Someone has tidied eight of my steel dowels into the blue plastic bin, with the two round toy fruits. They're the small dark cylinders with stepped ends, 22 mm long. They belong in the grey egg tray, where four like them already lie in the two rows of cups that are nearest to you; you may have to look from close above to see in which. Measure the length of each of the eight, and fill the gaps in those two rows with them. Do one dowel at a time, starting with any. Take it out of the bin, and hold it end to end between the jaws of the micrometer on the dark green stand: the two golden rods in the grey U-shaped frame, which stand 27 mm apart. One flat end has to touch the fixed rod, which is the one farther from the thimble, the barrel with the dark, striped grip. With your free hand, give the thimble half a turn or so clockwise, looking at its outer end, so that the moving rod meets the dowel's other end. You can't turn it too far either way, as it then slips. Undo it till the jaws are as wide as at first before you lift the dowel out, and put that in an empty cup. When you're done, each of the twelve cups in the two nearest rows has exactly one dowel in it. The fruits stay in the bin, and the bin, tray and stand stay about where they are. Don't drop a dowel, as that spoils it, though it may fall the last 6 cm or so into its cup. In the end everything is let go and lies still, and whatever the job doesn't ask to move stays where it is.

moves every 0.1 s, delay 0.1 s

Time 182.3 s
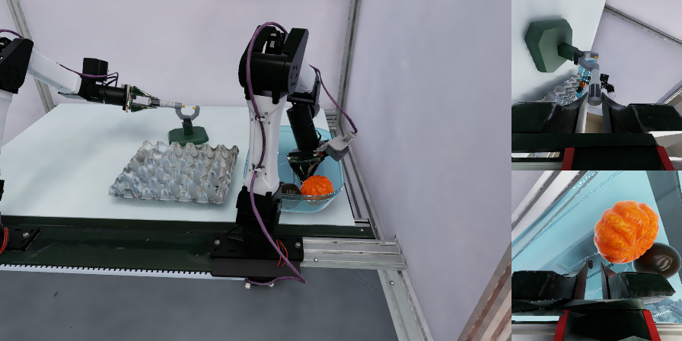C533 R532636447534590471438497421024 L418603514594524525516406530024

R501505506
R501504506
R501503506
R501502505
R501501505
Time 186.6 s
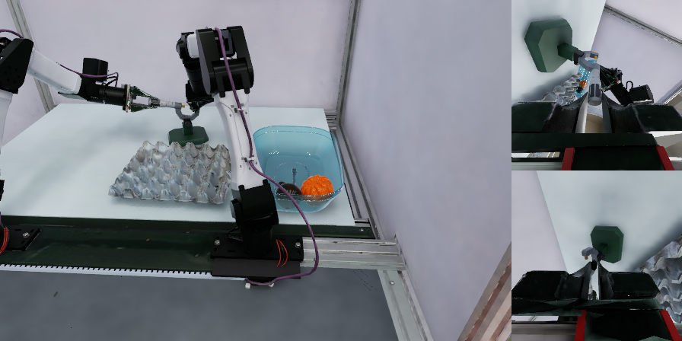C533 R447611517508585552514551415012 L418603514594524525516406530024

R490490512505501502490
R490490512505501502490
R491489511505501502490
R491488511505501501490
R492487511505501501490
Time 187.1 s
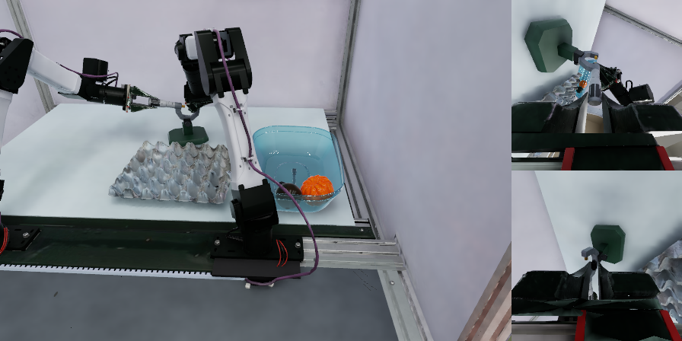C533 R447612518508585552513551415012 L418603514594524525516406530024

R492486511506501501490
R493488510505500501490
R494489509505500501490
R494489508504500502490
R496492506503500501490
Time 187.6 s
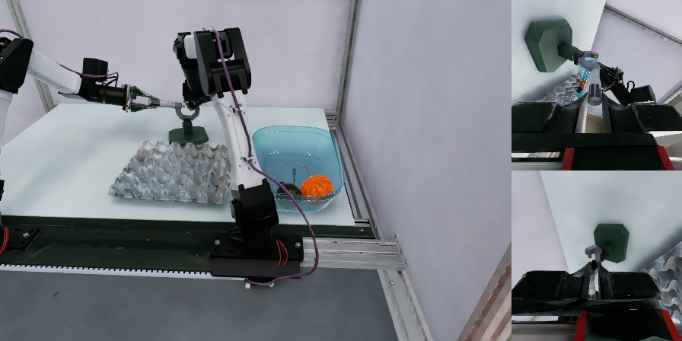C533 R445610519508583555513554416012 L418603514594524525516406530024

R498496504
hold
hold
hold
hold
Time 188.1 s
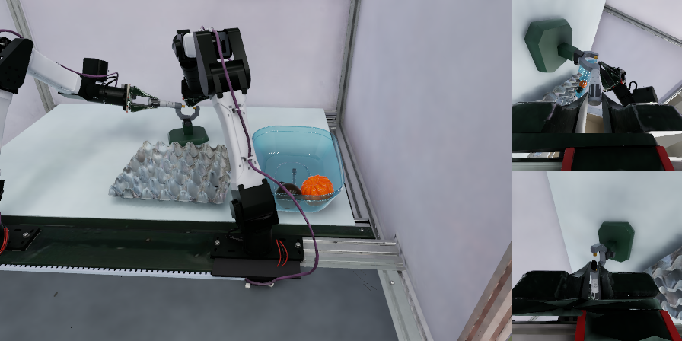C533 R445609521507583556512555417012 L418603514594524525516406530024

hold
R500502501
R499505502
R498506503
R498507504499500500490
R498505503
R498503503
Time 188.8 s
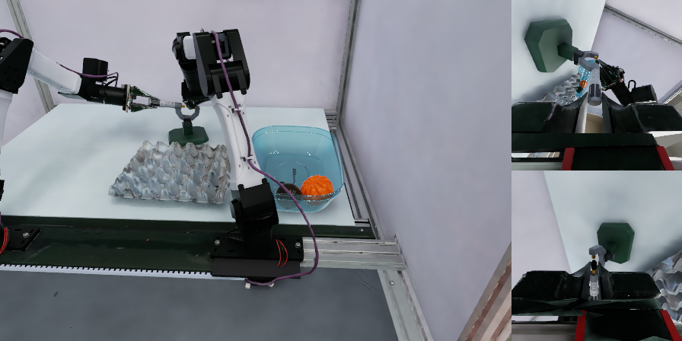C533 R444611522508583555512554417012 L418603514594524525516406530024

hold
R499500501
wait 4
R500499501500500499490
R501500501
R503500501500501499490
R506501500499501498490
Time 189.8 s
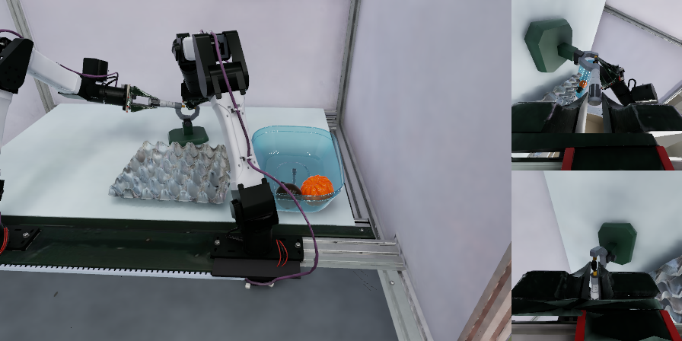C533 R444611523508583556512555417012 L418603514594524525516406530024

R506501500 L500500500513504503490
R507501500 L500500500526507506490
R507502499 L500500500548513512490
R507502498 L500500501564516516490
R506502498 L500500501575519519490
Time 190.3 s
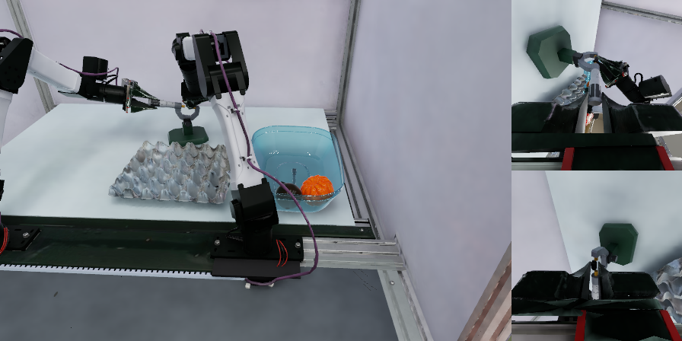C533 R444611523508582556512555417012 L418603513594523524524403499024

R506502498 L501499502582519521490
R507503498 L502499503585520521490
R506503497 L503499503586520522490
R504503497 L502498503587520522490
R503502497 L501499503587520522490
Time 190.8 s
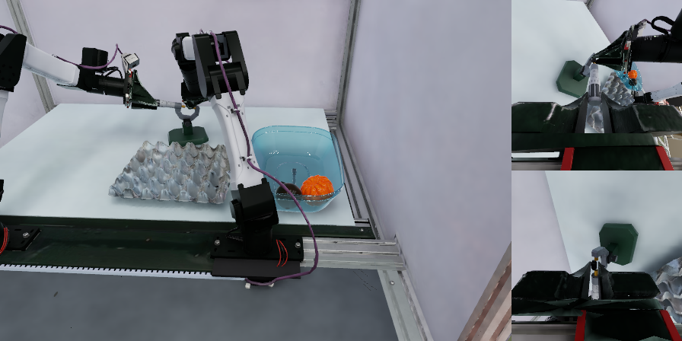C533 R444611523509583556512554417012 L418604512595522522530454417024

R503502498 L501498503584520521490
R502501499 L501498503581519521490
L501498502575517520490
L501498502571515518490
L501498502564513517490
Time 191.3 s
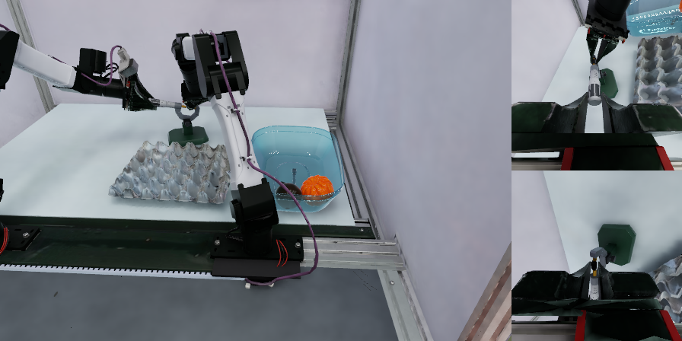C533 R444612522509583555513554417012 L417606513595523519507547412024

L501498502559512516490
L501499502553510515490
L501499502550509514490
R500501499 L501499502547508513490
R498501499 L501499501545508512490
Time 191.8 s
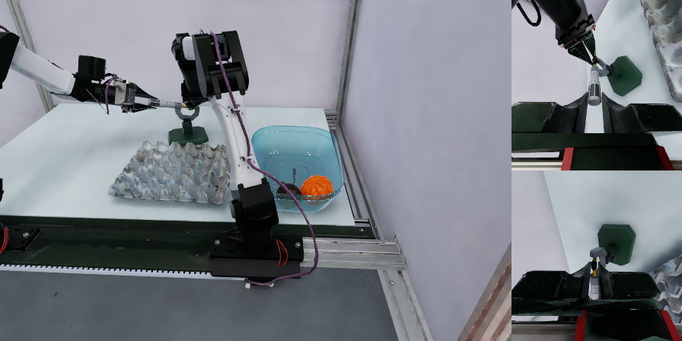C533 R444612522509583555513554417012 L417606514595524519485590459024

R497501498 L501499501542507511490
R496501498 L501499501540506511490
R496501498 L501500502529504508490
R497501498 L501500502519501505490
R497501497 L501500503510500503490
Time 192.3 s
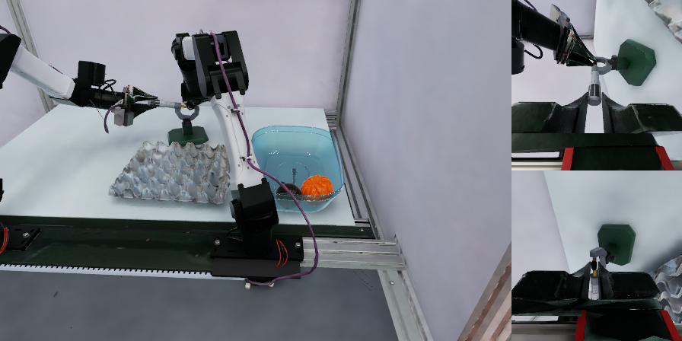C533 R444612522509583555513554417012 L417606514594526520474597498024

R497501498 L501500503506499502490
R497501497 L501500503504499501490
R498501498 L501500503503498501490
R499501498 L501500503503498501490
L501500503
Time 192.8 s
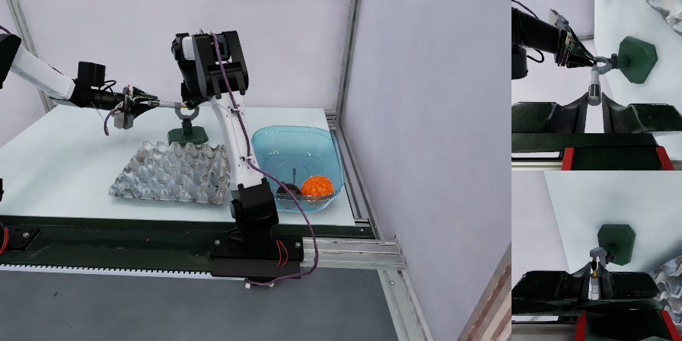C533 R444612522509583555513554417012 L417606514594526520473596501024

L501500503
L501500503
L501500502
L501500502
L501500502
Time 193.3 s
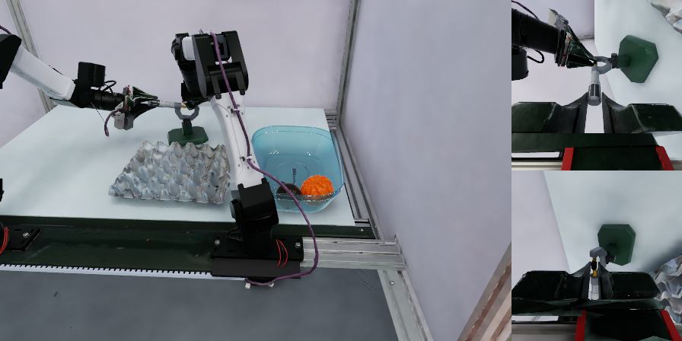C533 R444612522509583555513554417012 L417606514594526521473596503024

L501500502
L501500502
R500501499 L501500502486496497490
R499500498500499501490 L501500502472492494490
R499500499 L501500502450487488490
R499500499 L501500502432482484490
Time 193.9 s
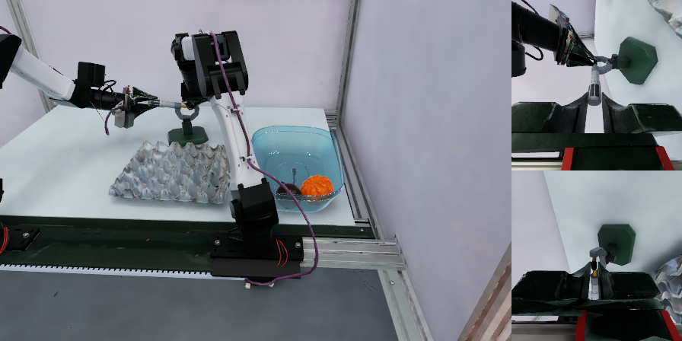C533 R444612522509583555512554417012 L417606514595525521477597488024

R499500499 L501500501420480482490
R498498500 L501499500413478481490
R498497501 L501500498410478480490
R498496501 L501499497409478479490
R498495501 L500499497408478478490
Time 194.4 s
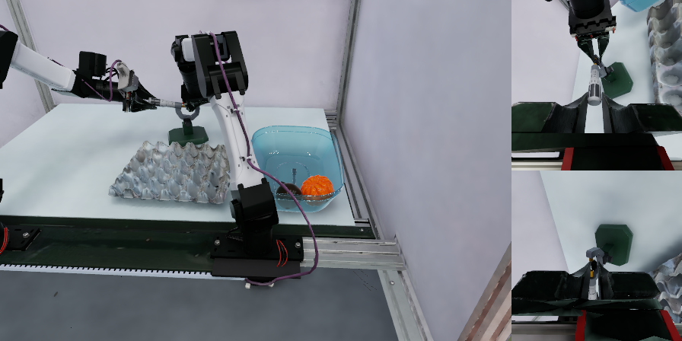C533 R444613521510584554512553416012 L417605514594524523507552415024

R497495502 L500500496407478478490
R497494502 L500499496406478477490
R497494502 L500499495406478477490
R497494502 L500498495405478477490
R498494502 L501498495404478476490
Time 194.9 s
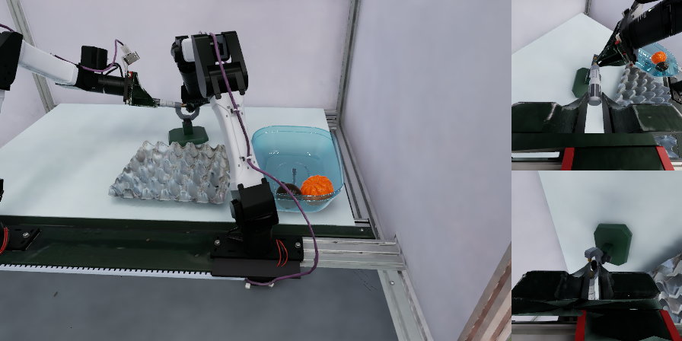C533 R444614521509584554513552416012 L418604513594523525532456416024

R498493502 L501497495404478476490
R498494502 L501498495403478476490
R498494501 L501498495411481477490
R498494501 L501498496419483479490
R499494500 L500498496442489485490
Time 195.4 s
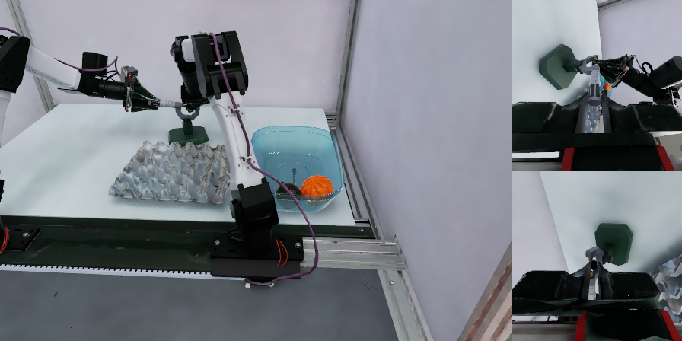C533 R444613522509583555513553416012 L418603514593524528526403498024

R500495500 L500499496463494490490
R502492497 L500499496479499494490
R503490494501500500490 L500499496487501495490
R508482482 L500499496491502496490
R514476470499499499490 L500499496493502497490
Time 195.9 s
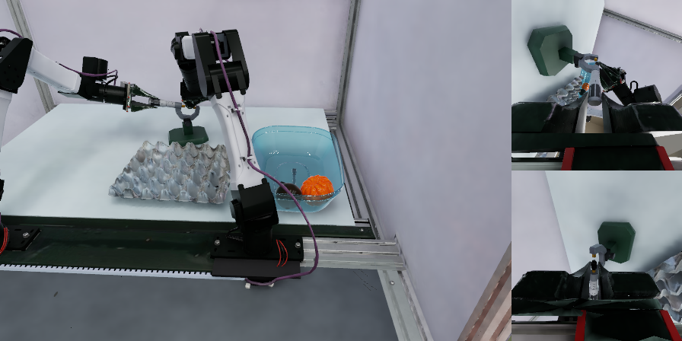C533 R444609520508582556513555418012 L418603515593525528518405527024

R519479449493497496490 L500499496495502497490
R520485431489494493490 L500499496497503498490
R518504415481491490490 L500499496499503499490
R518521407476489487490 L500499496
R512530404473487486490 L500499496
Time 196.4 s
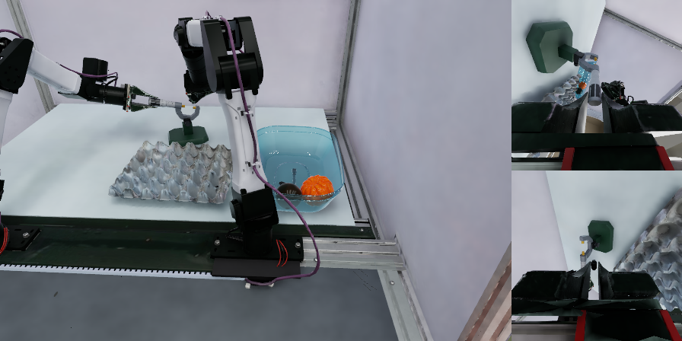C533 R452599498509585552520549415012 L418603515593525527516406531024

R510536402471486485490 L500499496
R512534401471486485490 L500499496
R514531401472487484490 L500499497
R516529401473488485490 L500499497
R516528402474489485490 L500500497
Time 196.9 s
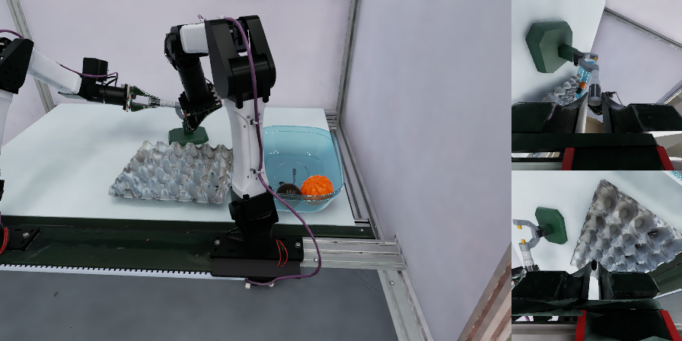C533 R454607464515594530541521411012 L418603515593524526516406531024

R517528412479493488490 L500500497
R516527423484496490490 L500500497
R514526441488500492490 L500500498
R512524457491503494490 L500500498
R509521473493504495490
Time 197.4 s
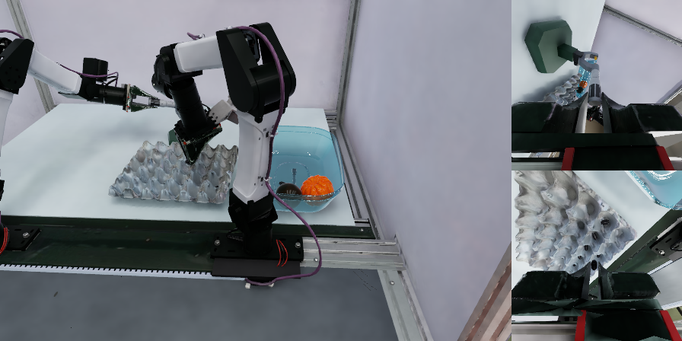C533 R457615438519596519551507414012 L418603514594524525516406529024

R508519481494504495490
R505514488496503496490
R503512491496503496490
R504510492496503496490
R504509492495502496490
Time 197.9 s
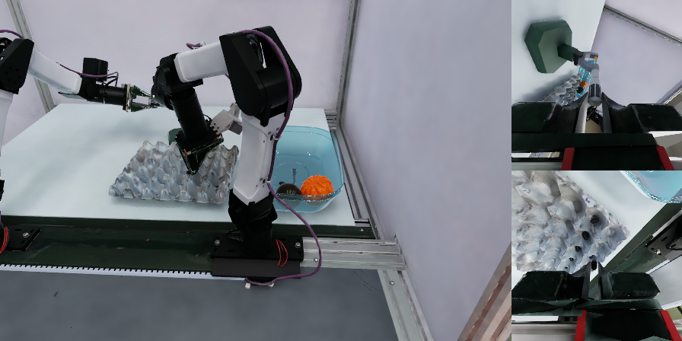C533 R458618435520596518550506413012 L418603514594524525516406529024

R505508492495502495490
R505508492495502495490
R506508492495502495490
R506508492495502495490
R506508492495501495490
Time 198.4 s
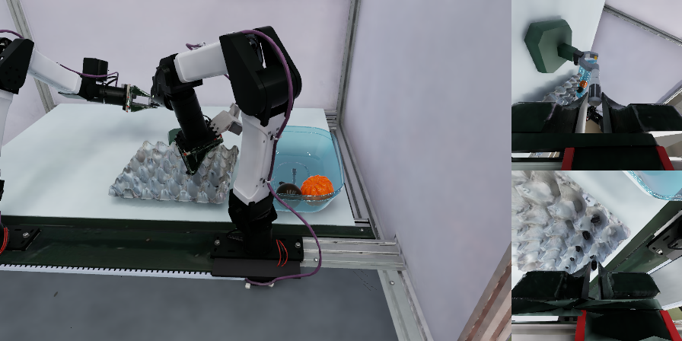C533 R457618435520596518549506413012 L418603514594524525516406529024

R506507492495501495490
R505506494496500496490
R504503496497500498490
R503501498
hold
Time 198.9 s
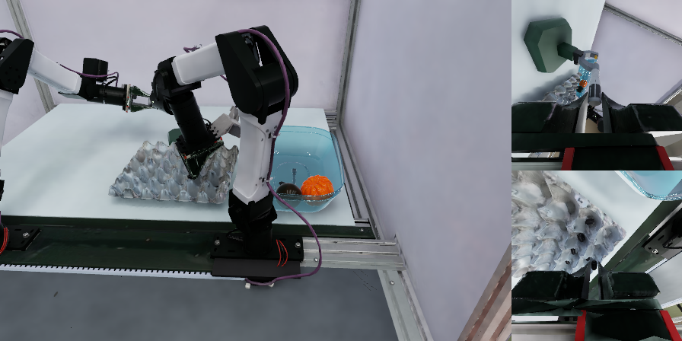C533 R459620433524596514548500412012 L418603514594524524516406530024

hold
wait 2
R500506500
R500512500
R499518501
R496520504
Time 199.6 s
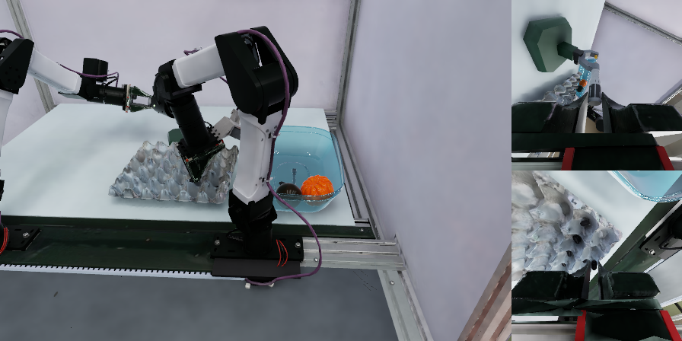C533 R460623431526596511548497412012 L418603513594524524516406530024

R493517507503500502490
R492513508504500503490
R492507509504500503514
R493503508504500503507
R494501508503500502506
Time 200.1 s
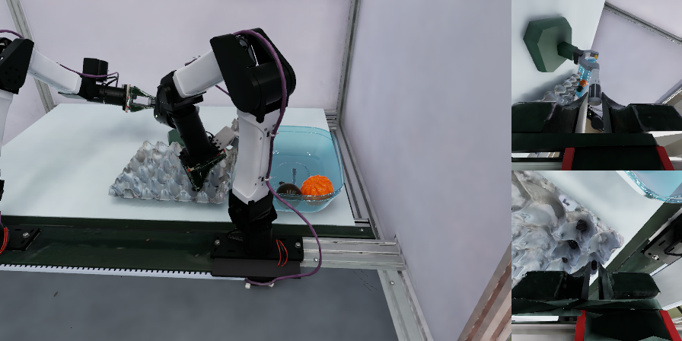C533 R460628432525596511548497412021 L418603513594524524516406530024

R495500507503500502500
R495500506503500502500
R495500506503500502500
R496500505
R497493503
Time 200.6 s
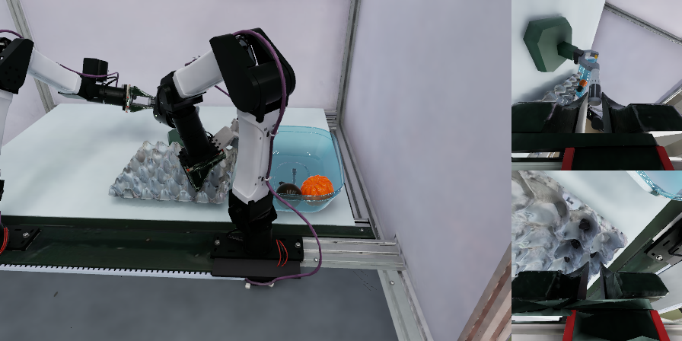C533 R459628433524596513548500412019 L418603513594524524516406530024

R498485502
R501469501
R502454501
R519454504500506499500
R537462504500511497500
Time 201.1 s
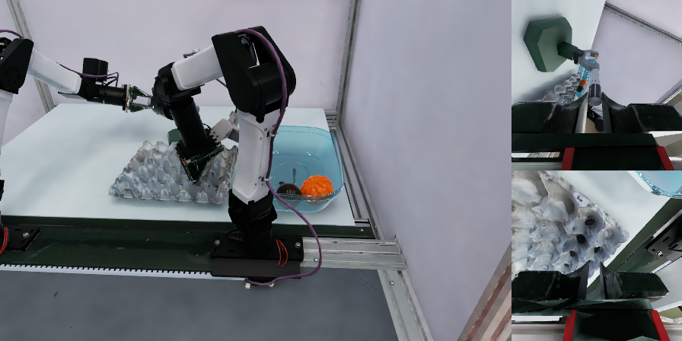C533 R457620435522596515548502412019 L418603513594524524516406530024

R559476505498522494500
R570484508498530492500
R573488510498536490505
R574490511499539489505
R573492511499540489506
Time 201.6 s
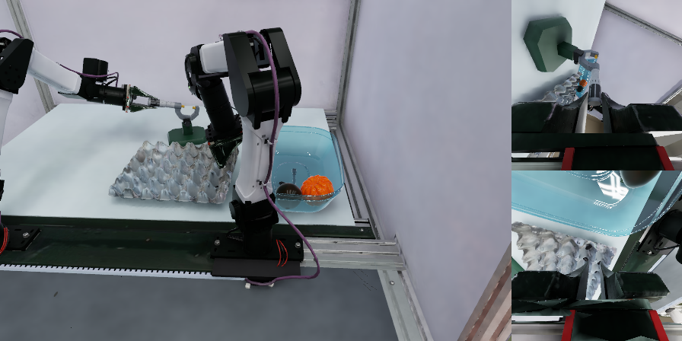C533 R481615440531595501510498401023 L418603513594524524516406530024

R573494513500541489500
R571503515499540489500
R568510515499538489500
R557521513500528491500
R548528515502518492500
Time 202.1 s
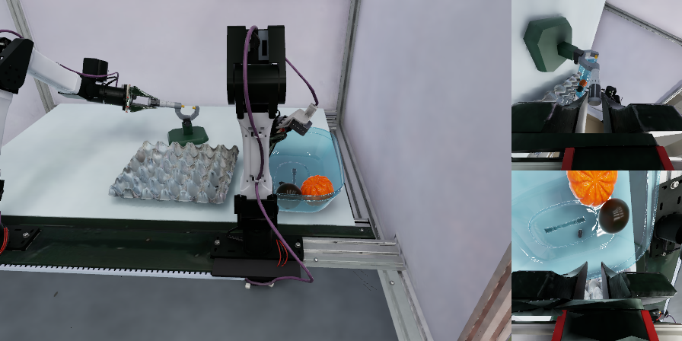C533 R507620444534591478459494409025 L418603513594524524516406530024

R534528514504509494500
R524528509502504495500
R516520507502500496500
R512513506502499496500
R510507504501499496500
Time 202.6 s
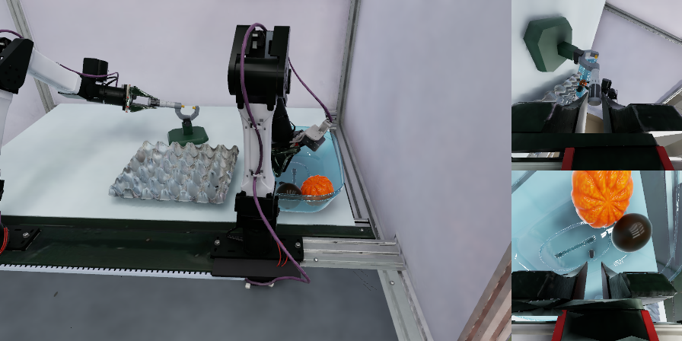C533 R514629447535591478451498413025 L418603513594524524516406530024

R509505502500499497500
R508503499499499497500
R507502497499499497500
R507500496498500497500
R507499497498500497500
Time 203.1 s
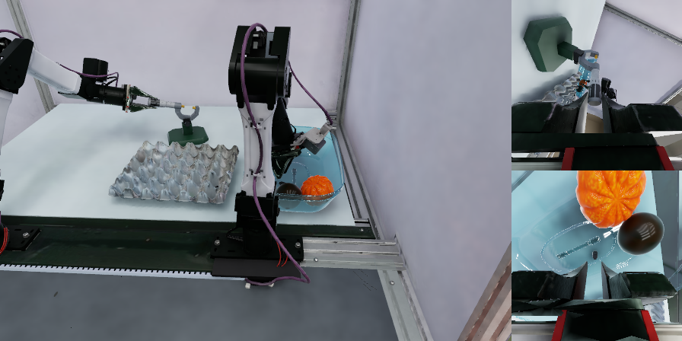C533 R515631449536591480452499412025 L418603513594524524516406531024

R507499497499500497500
R507499497499500497500
R506499497
R504499498
R502499498
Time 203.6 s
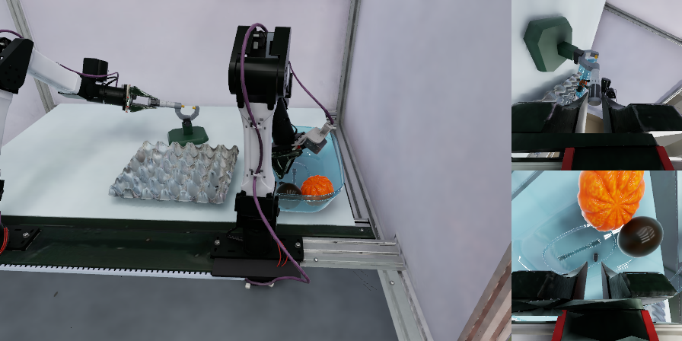C533 R517631448538590479451500413025 L418603513594524524516406531024

hold
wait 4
R499502498
R498504497
R498508498
R499510501
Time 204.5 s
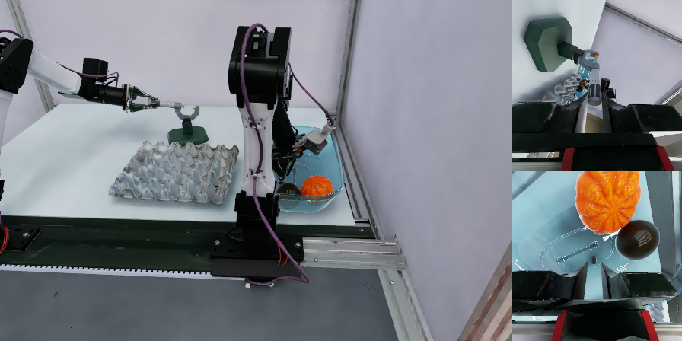C533 R517632446538590477452498412025 L418603513594524524516406531024

R500511504
R500512505
R500511506
R500510506
R500509506
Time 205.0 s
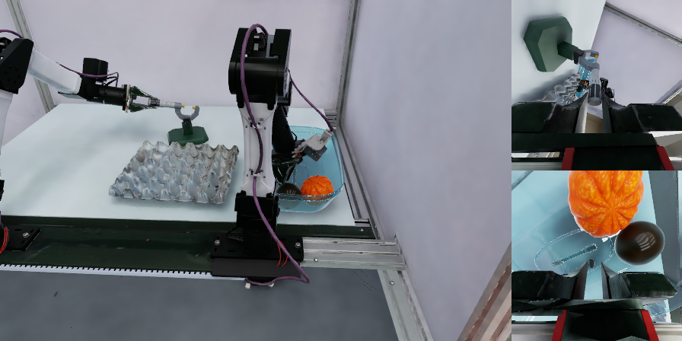C533 R517635446538590478452499412025 L418603513594524524516406531024

R500508505
R500506504
R500505503
R499504503
R499504503
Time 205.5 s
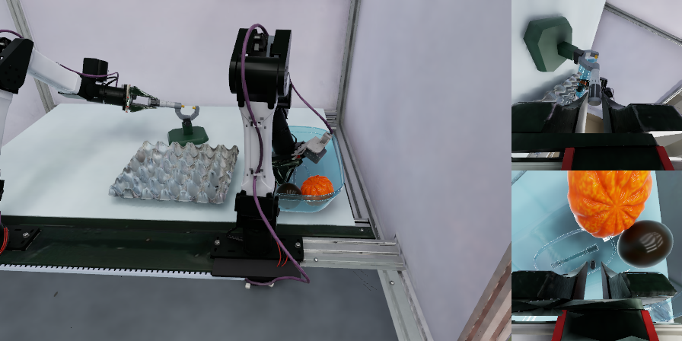C533 R517637446538590479452500412025 L418603513594524524516406531024

R499504503
R499504503
R499503502500500501475
R499501502500500501475
R499500501500500501485
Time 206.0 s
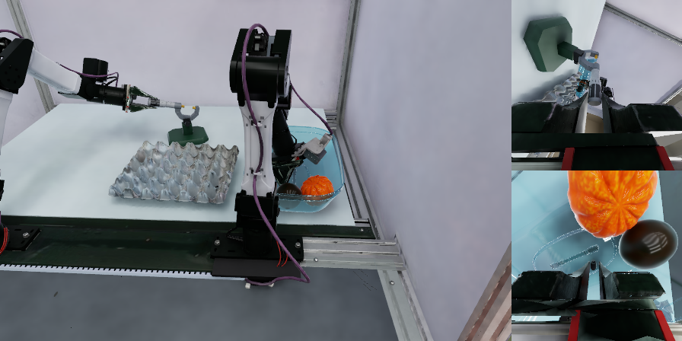C533 R517638447538590479452500412012 L418603513594524524516406531024

R499500501500500501489
R499500501500500501489
R499500501500500501489
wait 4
R499492501
R499484501
R496463504501499500490
R493444506
R480433519506494501490
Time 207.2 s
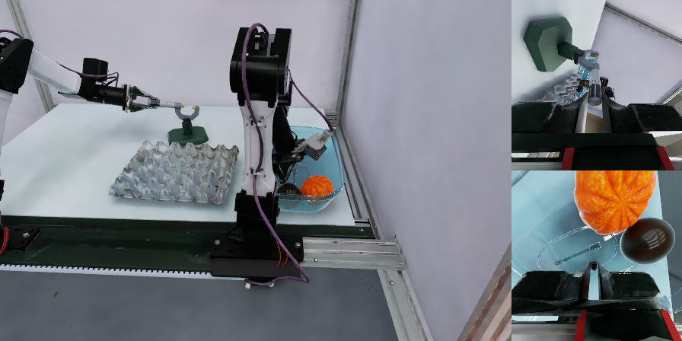C533 R517632449538590479452500412012 L418603513594524524516406531024

R467430527509490503490
R450443537513484505490
R442457543515481506490
R439471549518480506490
R439479556519479507490
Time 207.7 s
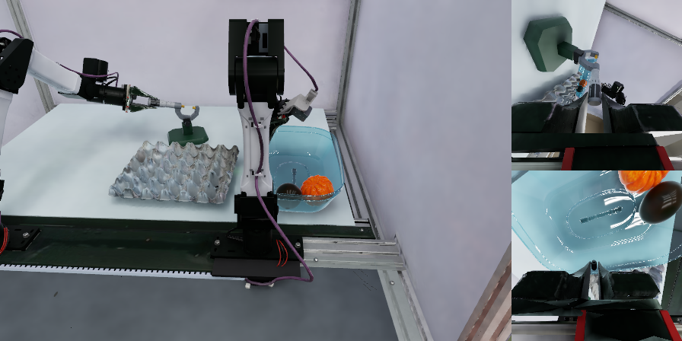C533 R501612466536593503471514405012 L418603513594524524516406531024

R439483565521479507490
R437482572524478508490
R435479576526477508490
R434476577527476508490
R432475579527476508490
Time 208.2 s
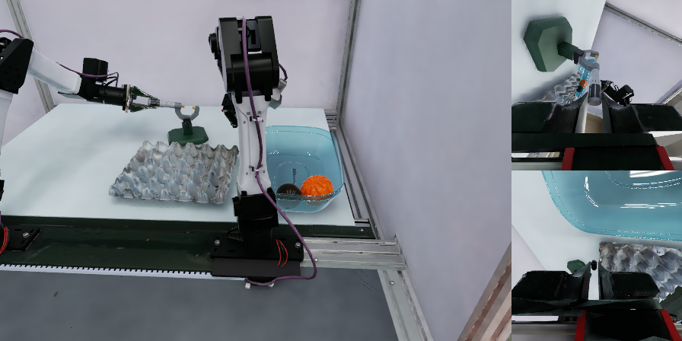C533 R479609488524592530495532405012 L418603513594524524516406531024

R430475579527477508490
R431479573522482507490
R433483567518487506490
R443488553514492504490
R452493540510495503490
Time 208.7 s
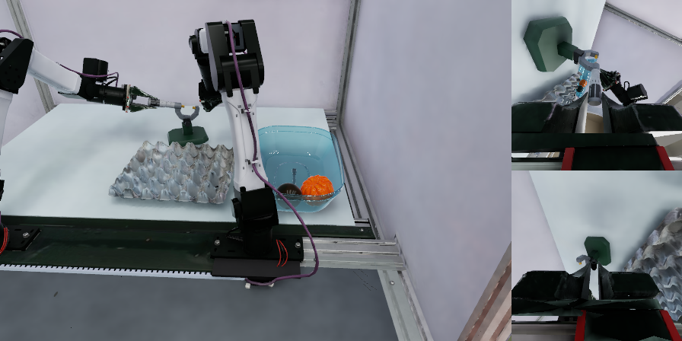C533 R456608513510586550511549413012 L418603513594524524516406531024

R466495525508498503490
R475493519507500503490
R483491513507501502490
R485487513508501502490
R486485512508501502490
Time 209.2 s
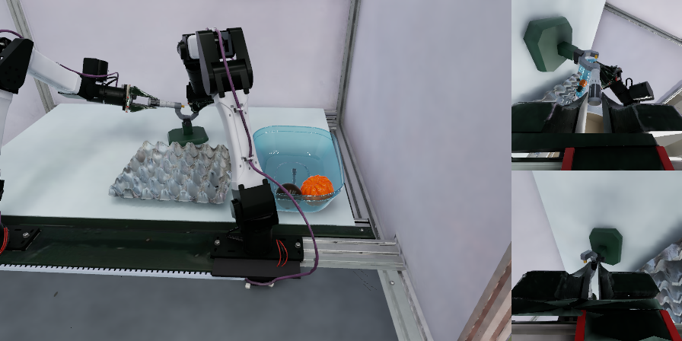C533 R448613518508586550514549414012 L418603513594524524516406531024

R487485512508501502490
R489484511508502502490
R491484511508502502490
R491483510508502502490
R492483510508501502490
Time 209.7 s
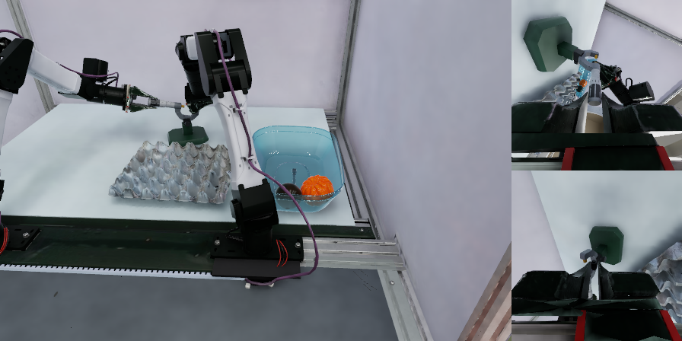C533 R447613518508586550514549414012 L418603513594524524516406531024

R492483510508501502490
R492484509507501502490
R495486507506501501490
R498489504504501501490
R501494501
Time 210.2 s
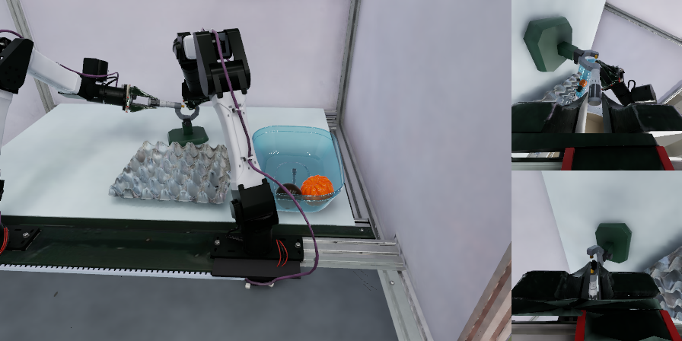C533 R445610521507583555512554417012 L418603513594524524516406531024

R502496500
R502497499
R502497498
R502497498
R501497498
R501497498
R502497498
R501497498
R501498498
hold
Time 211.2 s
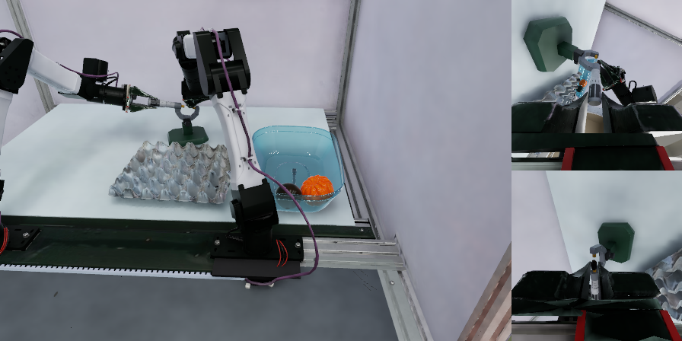C533 R445609521507582556512556418012 L418603513594524524516406531024

R501502498
R501504499
R501504498
R499505500
R498507502
R498508503
R498510504
R498511504
R498512505498500500490
R498512505
R497513505
R496513505
R496513505
R497513505
R497513505
R497513505
R497511505
R498508504
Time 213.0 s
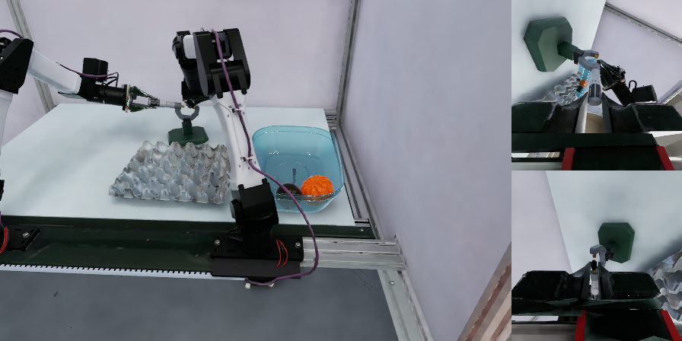C533 R444611521508583555512554417012 L418603513594524524516406531024

R498502502
R499498501
R499498501
hold
hold
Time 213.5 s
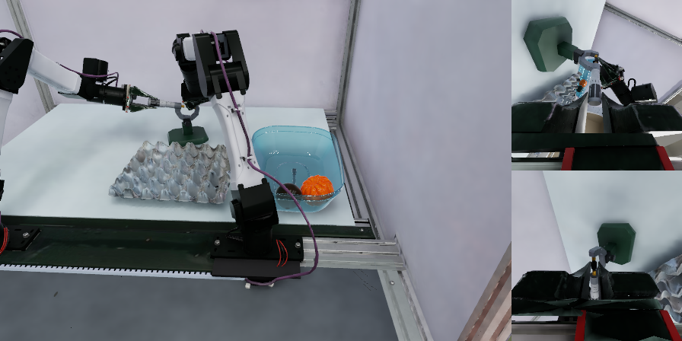C533 R444612522508583555512554417012 L418603513594524524516406531024

hold
R500501500
R501502501500500499490
R502502501
R503502502500501498490
R504501502 L500499501513503503490
R505501502 L500500501526506506490
R505502501 L500500501548512511490
R505502500 L500500500564516516490
R504502500 L500499501576519519490
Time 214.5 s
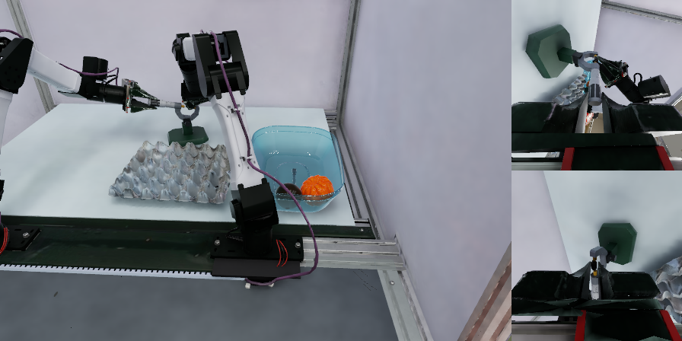C533 R444611523507583556512555417012 L418603513594523524524403499024

R504502500 L500499501582520521490
R504502499 L500499502584521521490
R504502500 L500499502585522521490
R504502500 L500499502586523521490
R504502500 L500499501587523522490
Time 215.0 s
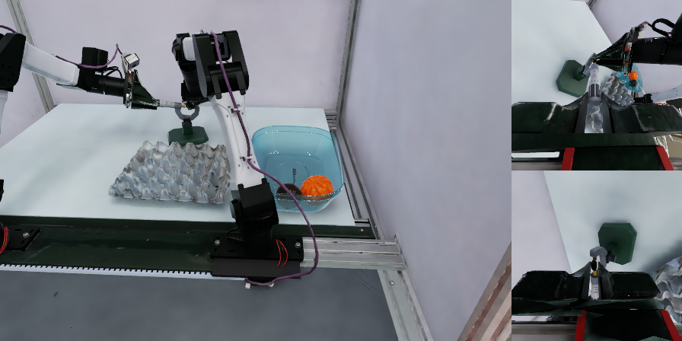C533 R444612523508583556512555417012 L418604512594524523532452418024

R504502499 L500499501586522521490
R503501499 L500498501584522520490
R503501499 L500498501577521519490
R503501499 L501498501571520518490
R503501499 L501498500565518516490
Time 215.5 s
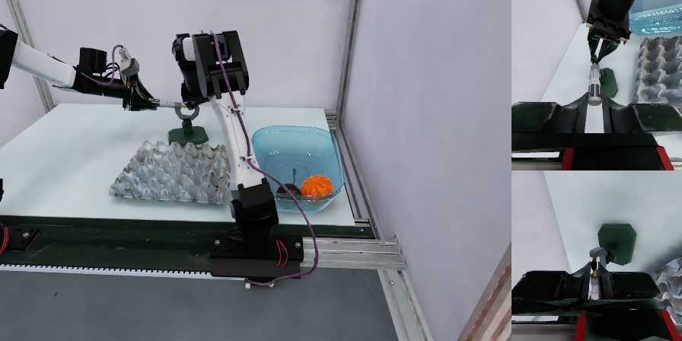C533 R444612523508583556512555417012 L417606513594525523509545411024

R503501499 L501499500561517515490
R502501499 L501499500556515514490
R502501499 L501499500552514513490
R501501499 L500499499548513512490
R499501498 L501499499546512511490
